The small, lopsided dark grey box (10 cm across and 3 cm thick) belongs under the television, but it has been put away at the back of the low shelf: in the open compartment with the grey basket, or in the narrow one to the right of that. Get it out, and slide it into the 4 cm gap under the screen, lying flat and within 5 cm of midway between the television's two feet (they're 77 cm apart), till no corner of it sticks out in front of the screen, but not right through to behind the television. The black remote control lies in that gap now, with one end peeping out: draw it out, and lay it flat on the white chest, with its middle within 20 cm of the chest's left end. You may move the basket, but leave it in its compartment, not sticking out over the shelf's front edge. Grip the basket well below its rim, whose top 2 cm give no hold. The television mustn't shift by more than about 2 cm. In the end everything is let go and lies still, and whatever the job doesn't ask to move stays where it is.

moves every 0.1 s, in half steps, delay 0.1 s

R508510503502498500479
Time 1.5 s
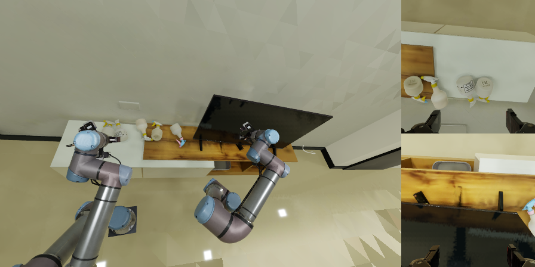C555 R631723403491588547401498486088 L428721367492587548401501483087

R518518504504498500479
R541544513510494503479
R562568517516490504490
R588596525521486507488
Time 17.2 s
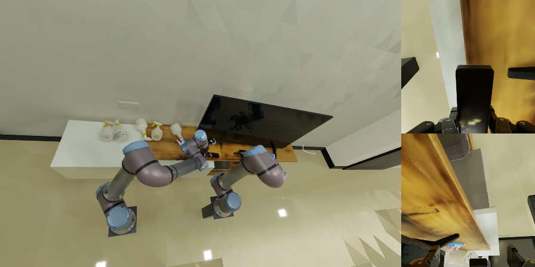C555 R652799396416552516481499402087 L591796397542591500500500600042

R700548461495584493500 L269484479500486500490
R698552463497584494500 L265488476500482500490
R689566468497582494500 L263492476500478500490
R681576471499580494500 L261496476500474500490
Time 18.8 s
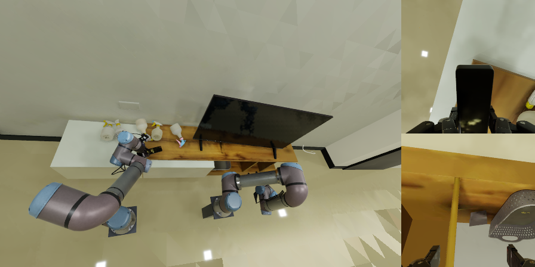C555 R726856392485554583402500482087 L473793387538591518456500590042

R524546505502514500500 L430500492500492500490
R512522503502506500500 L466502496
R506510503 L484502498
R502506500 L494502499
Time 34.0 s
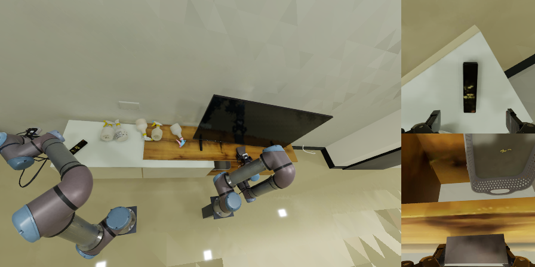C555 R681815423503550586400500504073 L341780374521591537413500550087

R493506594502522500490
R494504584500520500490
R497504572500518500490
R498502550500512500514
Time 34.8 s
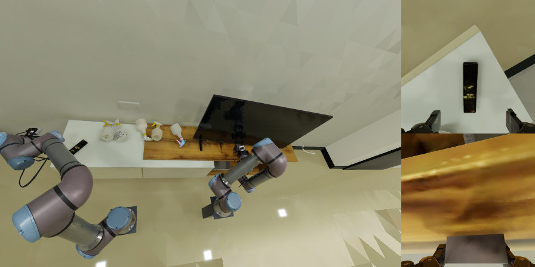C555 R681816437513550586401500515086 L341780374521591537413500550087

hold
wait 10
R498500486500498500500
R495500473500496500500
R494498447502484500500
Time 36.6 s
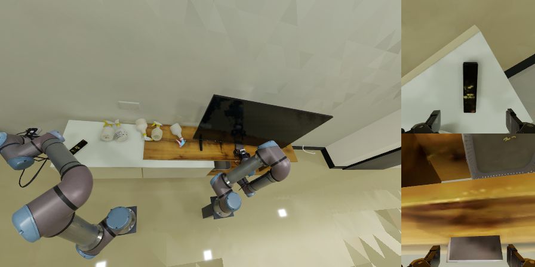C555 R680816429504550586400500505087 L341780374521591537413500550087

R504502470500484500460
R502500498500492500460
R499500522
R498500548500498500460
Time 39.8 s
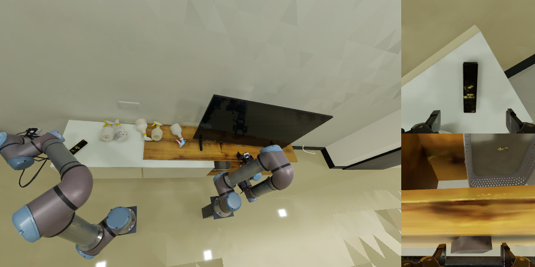C555 R681809419498550586400500498084 L341780374521591537413500550087

R500492482
R499496492
R500496496
hold
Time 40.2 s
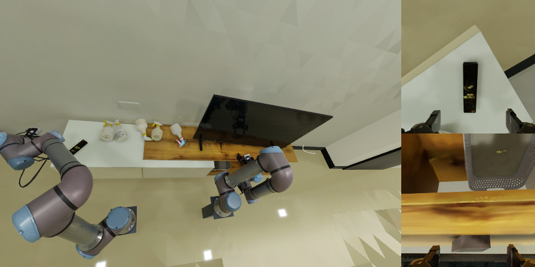C555 R681808416498550586400500497088 L341780374521591537413500550087

hold
hold
hold
hold
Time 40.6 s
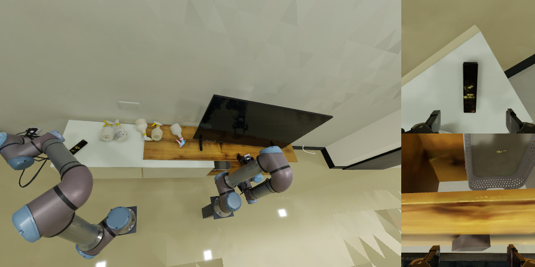C555 R681808416498550586400500498088 L341780374521591537413500550087

hold
hold
hold
hold
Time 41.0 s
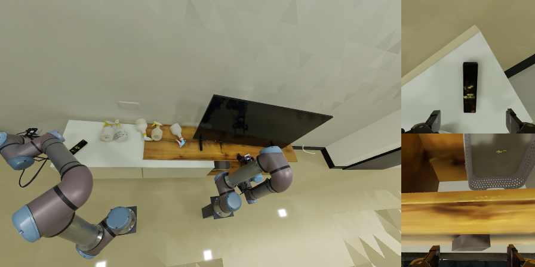C555 R681808416498550586400500498088 L341780374521591537413500550087

hold
hold
hold
hold
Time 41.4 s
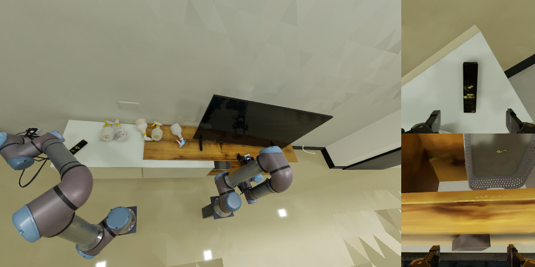C555 R681808416498550586400500498088 L341780374521591537413500550087

hold
hold
hold
hold
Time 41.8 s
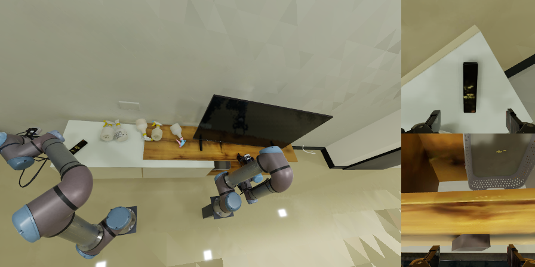C555 R681808416498550586400500498088 L341780374521591537413500550087

done
